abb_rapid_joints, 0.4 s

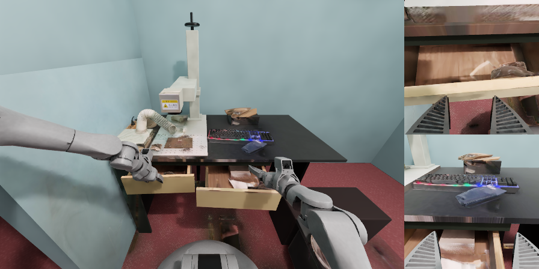R joints -92 -2 6 -137 2 -49 5, 423 -270 8, 91 0 -41, 0 -100 0, 119. L joints -36 58 143 -107 -125 11 32, 434 281 -93, 47 -2 -88, -5 -100 0, 69. Base. Camera -121 26 510, 87 0 -50, 0 -100 0
T_ROB_R: MoveAbsJ [-91.7,-1.9,6.5,-136.7,2.2,-49.3,4.7], vmax, fine, tool0;
T_ROB_R: g_MoveTo 118.7;
T_ROB_L: MoveAbsJ [-35.8,57.8,142.8,-106.6,-125.0,10.9,32.2], vmax, fine, tool0;
T_ROB_L: g_MoveTo 69.3;
Set_base [0.0,0.0,0.0];

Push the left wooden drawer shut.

T_ROB_L: MoveAbsJ [-34.4,54.9,141.2,-101.7,-126.6,12.5,30.1], vmax, fine, tool0;
T_ROB_L: g_MoveTo 70.6;
